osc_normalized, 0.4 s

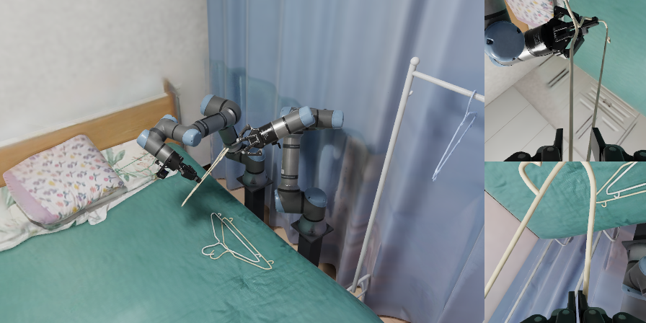R 548 51 455, -46 70 -55, -58 -70 -41, 6. L 462 208 678, 79 -45 -42, 3 71 -70, 30. Camera 1254 1326 1598, -48 -65 -58, -81 59 0

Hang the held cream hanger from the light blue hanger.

[0.000, 0.000, 0.000, 0.000, 0.000, 0.000, 1.00, 0.085, -0.031, -0.023, -0.015, 0.000, 0.013, 0.31]
